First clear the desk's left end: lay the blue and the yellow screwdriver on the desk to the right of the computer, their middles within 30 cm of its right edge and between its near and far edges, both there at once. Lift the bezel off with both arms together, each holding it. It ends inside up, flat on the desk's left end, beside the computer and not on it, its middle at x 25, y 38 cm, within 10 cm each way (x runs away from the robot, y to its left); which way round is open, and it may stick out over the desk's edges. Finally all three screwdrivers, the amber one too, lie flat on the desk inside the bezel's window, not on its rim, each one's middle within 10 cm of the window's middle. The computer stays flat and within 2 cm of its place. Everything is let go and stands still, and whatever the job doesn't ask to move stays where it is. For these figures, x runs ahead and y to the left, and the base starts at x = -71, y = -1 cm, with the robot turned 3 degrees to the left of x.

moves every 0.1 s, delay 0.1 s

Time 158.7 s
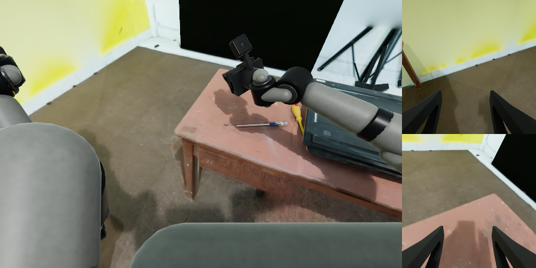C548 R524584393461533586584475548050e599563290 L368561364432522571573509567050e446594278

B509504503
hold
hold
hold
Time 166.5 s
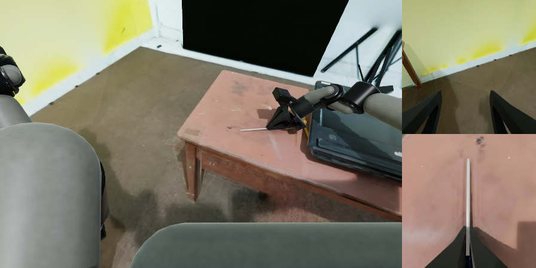C548 R555616363430571495495501600003e609550280 L368557362433522571573509567050e446591276

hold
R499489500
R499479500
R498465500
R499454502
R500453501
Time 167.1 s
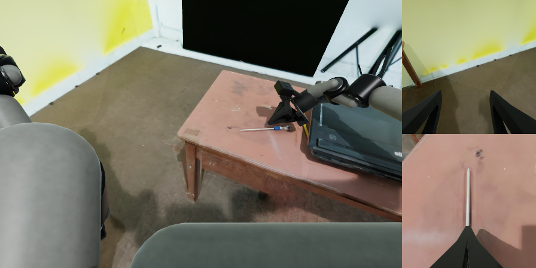C548 R554606363429571495494501600000e611545279 L368557362433522571573509567050e446591276

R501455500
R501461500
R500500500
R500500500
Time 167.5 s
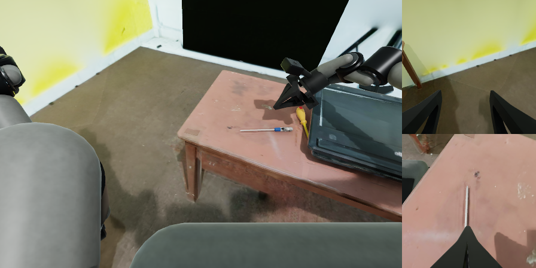C548 R555594364430571495494501600000e612539278 L368557362433522571573509567050e446591276

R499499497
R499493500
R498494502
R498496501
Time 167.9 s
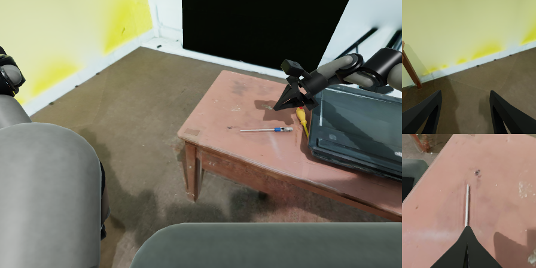C548 R555595363430571494494502600000e612539278 L368557362433522571573509567050e446591276

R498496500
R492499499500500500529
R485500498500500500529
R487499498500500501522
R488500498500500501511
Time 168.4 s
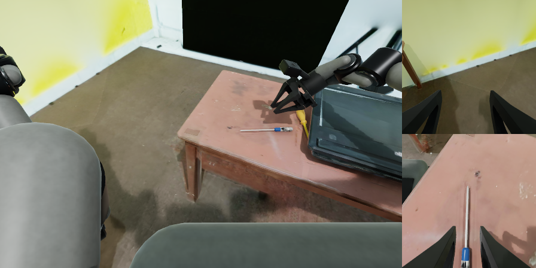C548 R554596362430572495495502600026e612539278 L368557362433522571573509567050e446591276

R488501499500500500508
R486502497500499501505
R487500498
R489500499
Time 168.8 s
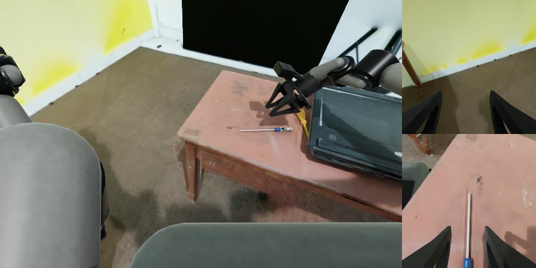C548 R550596362430571495494502600035e612539279 L368557362433522571573509567050e446591276

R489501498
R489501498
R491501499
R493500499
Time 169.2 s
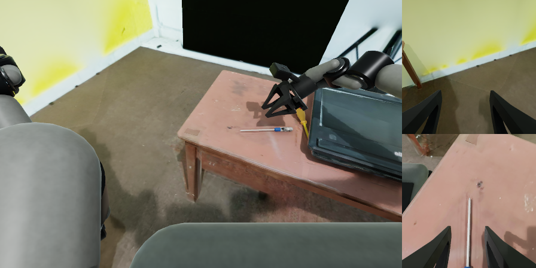C548 R547597361430571494494502600035e612540279 L368557362433522571573509567050e446591276

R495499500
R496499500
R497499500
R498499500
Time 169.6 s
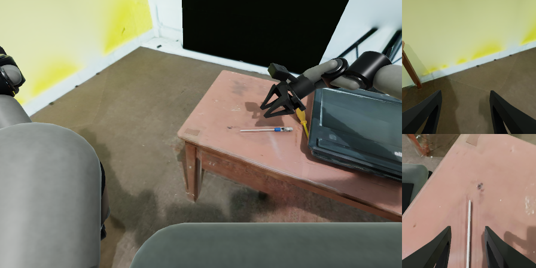C548 R546597361430571494494502600035e611540279 L368557362433522571573509567050e446591276

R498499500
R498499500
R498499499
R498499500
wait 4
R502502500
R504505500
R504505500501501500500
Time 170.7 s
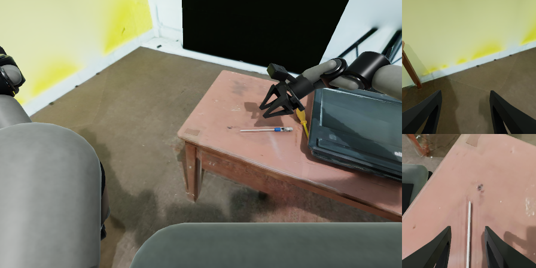C548 R546598361430571494494502600035e611540279 L368557362433522571573509567050e446591276

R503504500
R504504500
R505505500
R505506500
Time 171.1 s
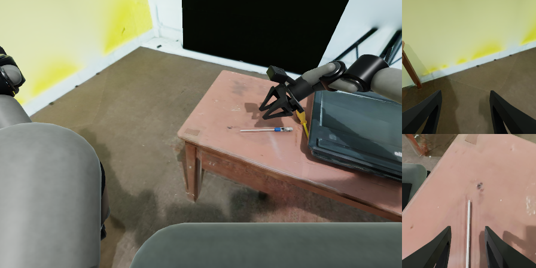C548 R546599361430571495494501600035e611541279 L368557362433522571573509567050e446591276

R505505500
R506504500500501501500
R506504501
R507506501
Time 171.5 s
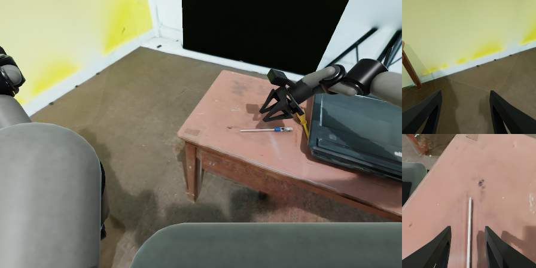C548 R547601361429571495494502600035e611542279 L368557362433522571573509567050e446591276

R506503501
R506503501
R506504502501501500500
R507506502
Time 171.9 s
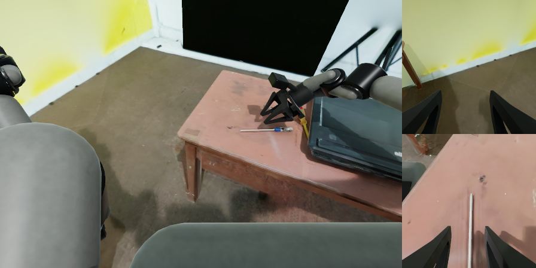C548 R548604361429570495495502600035e612543279 L368557362433522571573509567050e446591276

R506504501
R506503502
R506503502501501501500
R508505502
